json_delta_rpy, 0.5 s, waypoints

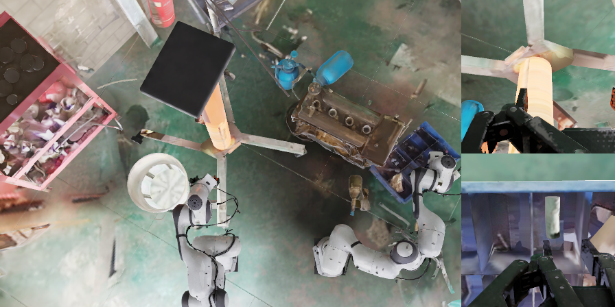R 411 -804 175, -1 0 -100, -65 76 0, 37. L 349 363 404, 48 1 -88, -1 100 1, 87. Camera 1 7 2567, 21 10 -97, 2 -99 -10

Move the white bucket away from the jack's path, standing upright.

{"right": {"position": {"x": 0.0, "y": 0.0, "z": 2.0}, "rotation": {"roll": 0.3, "pitch": 0.0, "yaw": 0.0}}, "left": {"position": {"x": -0.4, "y": 18.0, "z": -2.0}, "rotation": {"roll": -0.9, "pitch": 1.5, "yaw": 3.5}}}
